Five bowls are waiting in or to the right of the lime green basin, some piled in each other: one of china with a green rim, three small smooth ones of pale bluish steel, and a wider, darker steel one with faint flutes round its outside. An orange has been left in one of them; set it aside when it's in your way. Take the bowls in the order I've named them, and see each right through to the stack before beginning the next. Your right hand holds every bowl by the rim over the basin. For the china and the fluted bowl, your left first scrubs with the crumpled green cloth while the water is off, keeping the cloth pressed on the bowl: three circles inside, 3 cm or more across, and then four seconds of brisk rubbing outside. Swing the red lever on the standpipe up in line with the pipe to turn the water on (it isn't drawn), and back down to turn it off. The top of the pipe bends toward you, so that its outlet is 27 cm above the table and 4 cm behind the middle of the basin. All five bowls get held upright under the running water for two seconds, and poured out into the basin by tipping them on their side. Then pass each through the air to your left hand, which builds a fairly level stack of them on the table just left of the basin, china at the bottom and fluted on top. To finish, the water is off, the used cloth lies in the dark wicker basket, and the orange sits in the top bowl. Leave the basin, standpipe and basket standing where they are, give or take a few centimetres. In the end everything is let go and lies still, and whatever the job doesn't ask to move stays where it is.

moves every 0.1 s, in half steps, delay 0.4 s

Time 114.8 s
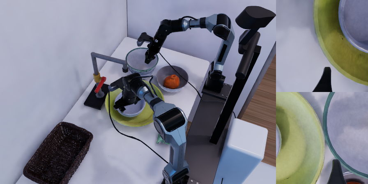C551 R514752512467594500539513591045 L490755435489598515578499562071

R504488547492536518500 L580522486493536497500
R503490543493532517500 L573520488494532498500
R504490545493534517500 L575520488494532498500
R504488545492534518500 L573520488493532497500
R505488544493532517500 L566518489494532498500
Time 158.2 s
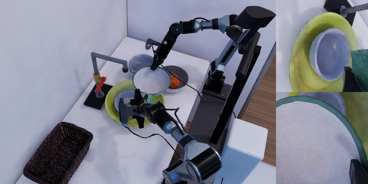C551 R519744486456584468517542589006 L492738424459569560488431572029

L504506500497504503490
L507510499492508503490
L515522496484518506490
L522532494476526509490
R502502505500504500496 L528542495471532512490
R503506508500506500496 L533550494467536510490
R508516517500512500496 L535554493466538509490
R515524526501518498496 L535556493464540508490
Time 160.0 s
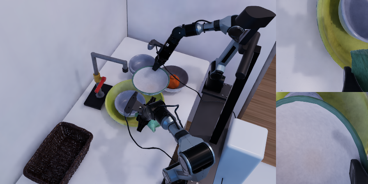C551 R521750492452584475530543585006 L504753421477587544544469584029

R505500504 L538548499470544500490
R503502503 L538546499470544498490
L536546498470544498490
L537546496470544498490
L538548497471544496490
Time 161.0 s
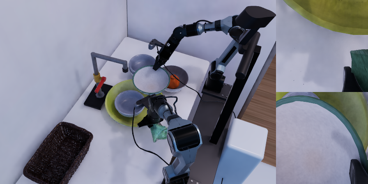C551 R522750493452584476531542586006 L518771421495599514588497548029

L522582494484522497490
L515592496490514498490
L511582494496506498490
L508566492
L505542493
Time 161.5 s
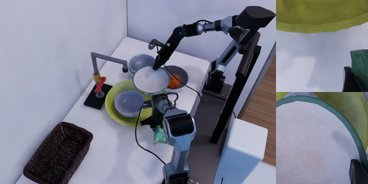C551 R522750493452584476531542586006 L523780421500600501596500527029

L506528492
L504518491
L505514489
L505514489494502499530
L505514489494502499530
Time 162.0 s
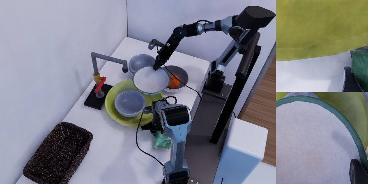C551 R522750493452584476531542586006 L524792421500600500597500523029

L505512489494502499524
L504508491496502500505
L503506493
L502504494
hold
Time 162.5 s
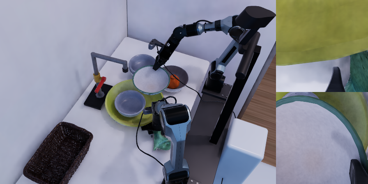C551 R522750493452584476531542586006 L524793421501600499597500523055

L500498500
hold
L499476502
L499456502
L498438504
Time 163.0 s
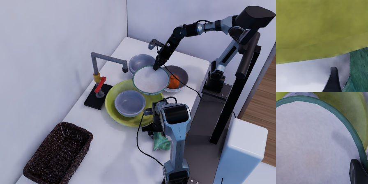C551 R522750493452584476531542586006 L525794420501600498597500522057

L498432504
L498438504
L501448503
L501456503
L501466503
L501470503
L501472503
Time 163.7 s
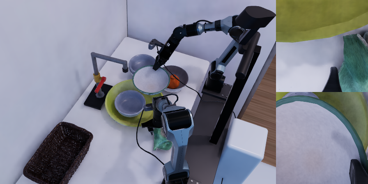C551 R522750493452584476531542586006 L525784420500600498597500522057

L500470504
L500470504
L500470504
L501474503
L501480503
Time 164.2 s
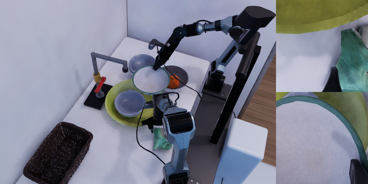C551 R522750493452584476531542586006 L525780420500600497598501522057

L501486503
L500488504
L500488504
L500490504
L501494503
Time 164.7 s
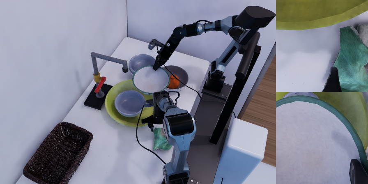C551 R522750493452584476531542586006 L524777420500600497597501522057

hold
hold
hold
L496496505504496500460
L491492507509492499460
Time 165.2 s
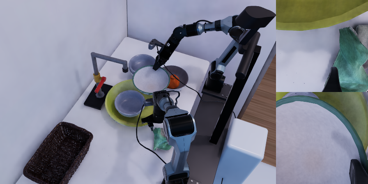C551 R522750493452584476531542586006 L524775420500600498597501522057

L476484516521484502460
L463480521529476504476
L451476527535470504492
L446474529537468505500
L444472530537466505500
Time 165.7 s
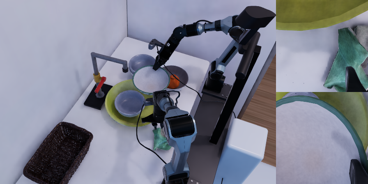C551 R522750493452584476531542586006 L524774421500600500597500523016

L440472533539466506500
L437472534539466506500
L432470536541466507500
L430470537541466507500
L427468538541466507500
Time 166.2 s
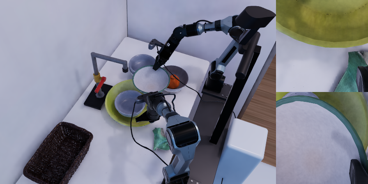C551 R522750493452584476531542586006 L515768426494597523591496540000

L422468540540466508500
L419468541540466508500
L442480529528474506500
L442484529526476505500
L434484533528474506500
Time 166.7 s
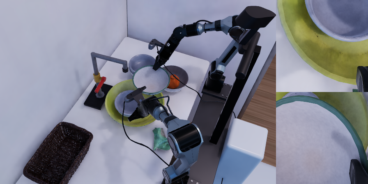C551 R522750493452584476531542586006 L502762434483587546581486557000

L442488529524478504500
L431482534528476506500
L425480538530476506500
L433482534527478507500
L429482535527478507500
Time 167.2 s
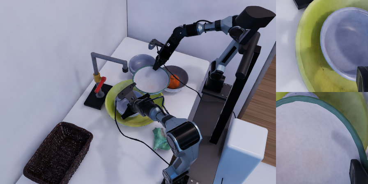C551 R522750493452584476531542586006 L490757440470576558572477566000

L421482538528476510500
L427484534527478507500
L422486534529478508500
L419490537531476509500
L428492532527480509500
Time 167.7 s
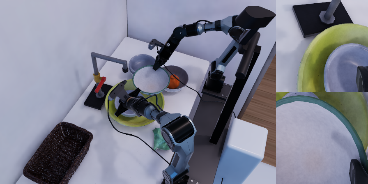C551 R522750493452584476531542586006 L478754447459564565563468571000

L431512529521484511500
L430532527519484511500
L446532518517488507500
L454542522511492505500
L456548527507496505500
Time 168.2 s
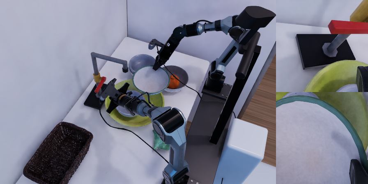C551 R522750493452584476531542586006 L465753455447550569555458572000

L465538522
L461528529
L455516539
L456500538506500502500
L465492526506500501500
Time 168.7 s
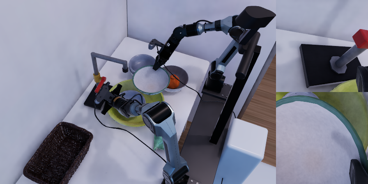C551 R522750493452584476531542586006 L455763460441544568550454573000

L477472508514502497500
L484456497523502497500
L486438496533504494500
L488416497542504494500
L491400507550504495500
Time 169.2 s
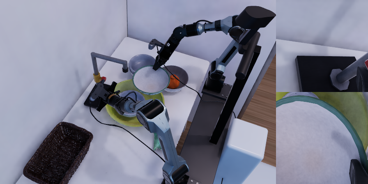C551 R522750493452584476531542586006 L449763466441542569551452572000

L493390517554504497500
L497394523554506495500
L499400528555510493500
L504408532556512491500
L507416535557516490500
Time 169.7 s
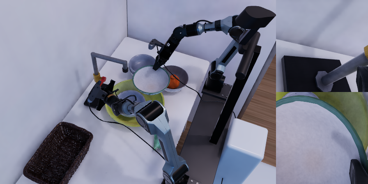C551 R522750493452584476531542586006 L450757467446535577547436561000

L510438537550516489500
L518452538543516490500
L521456537537516496500
L520462528526514500500
L523466527521512502500
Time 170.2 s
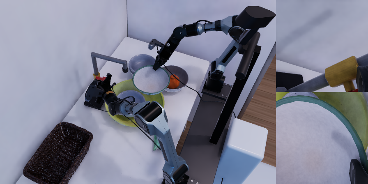C551 R522750493452584476531542586006 L448745471450515586539416537000

L525470528516512503500
L526472531516512503500
L527472533514512502500
L530476532512510503500
L529478530509508504500
